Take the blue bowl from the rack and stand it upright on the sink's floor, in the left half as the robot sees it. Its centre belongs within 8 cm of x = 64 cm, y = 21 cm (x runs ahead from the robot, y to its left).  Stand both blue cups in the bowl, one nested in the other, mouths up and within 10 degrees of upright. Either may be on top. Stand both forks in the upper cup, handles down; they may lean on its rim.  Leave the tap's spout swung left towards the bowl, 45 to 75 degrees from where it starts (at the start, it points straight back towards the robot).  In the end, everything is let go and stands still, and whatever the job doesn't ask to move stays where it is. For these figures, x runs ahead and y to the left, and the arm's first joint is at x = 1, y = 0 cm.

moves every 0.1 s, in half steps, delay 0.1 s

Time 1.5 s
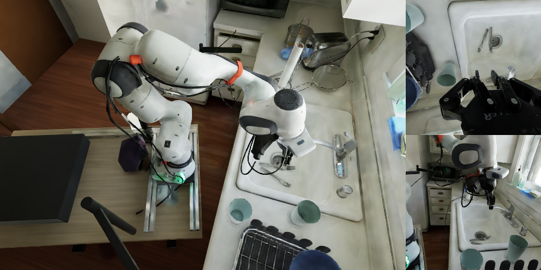C557 R581683345533594501535487593035e448590372

R540502308489526494500
R540504306489526496500
R540504306489524496500
R540504304489524496500
R542508306489524496500
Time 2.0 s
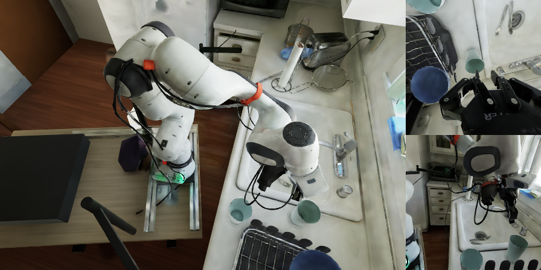C557 R585683311536593491551489585035e462587369

R542514310489524496500
R547522327491522495500
R550530345491520495500
R547530378493516497500
R542528403493512497500
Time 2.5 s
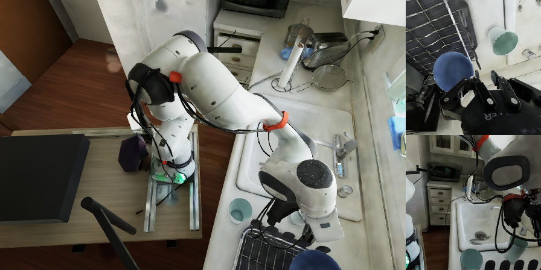C557 R590686280536591480564491577035e479587361

R533516436495506497500
R522504460
R515494476
R510488482
R506488485
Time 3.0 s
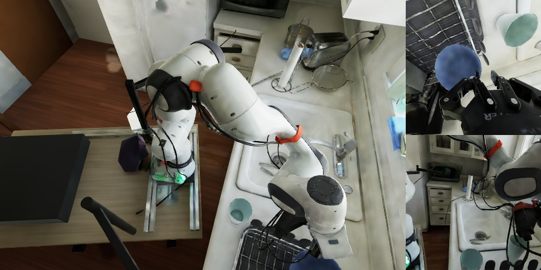C557 R594690272535591477567493574035e488589357

R504490487
R502494490
R503498493
R503500495
hold
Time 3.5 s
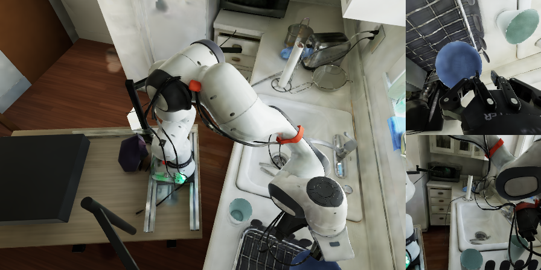C557 R594689270537590477566492574035e488589357

hold
hold
hold
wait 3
R506516497
R511532494499500496500
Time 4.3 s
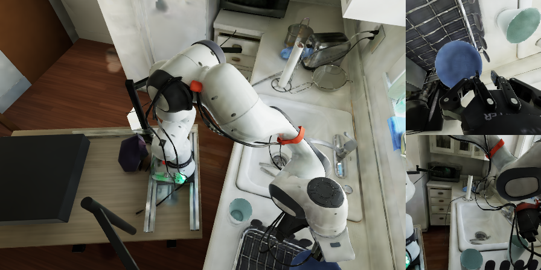C557 R595689270537590477566492574035e489590356

R521554489499500494500
R528572488499500494500
R529574490
R531566489
R529550490
